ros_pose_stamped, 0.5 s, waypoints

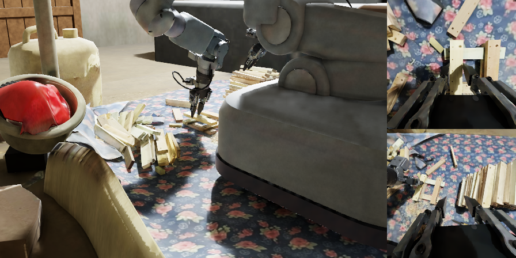R 308 -239 220, 51 13 -85, 26 -97 0, 45. L 377 -21 54, 29 -1 -96, -1 -100 0, 29. Camera -683 969 515, 69 -64 -34, -68 -74 0
right_pose: {position: {x: 0.3078, y: -0.2390, z: 0.2201}, orientation: {x: -0.954, y: -0.125, z: -0.272, w: 0.034}}
right_gripper: {position: 0.0450}
left_pose: {position: {x: 0.3766, y: -0.0208, z: 0.0542}, orientation: {x: 0.989, y: -0.004, z: 0.149, w: 0.002}}
left_gripper: {position: 0.0294}

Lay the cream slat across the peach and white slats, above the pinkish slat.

right_pose: {position: {x: 0.3082, y: -0.2394, z: 0.2203}, orientation: {x: -0.953, y: -0.125, z: -0.272, w: 0.034}}
right_gripper: {position: 0.0458}
left_pose: {position: {x: 0.3778, y: -0.0165, z: 0.0422}, orientation: {x: 0.989, y: 0.003, z: 0.148, w: -0.001}}
left_gripper: {position: 0.0461}
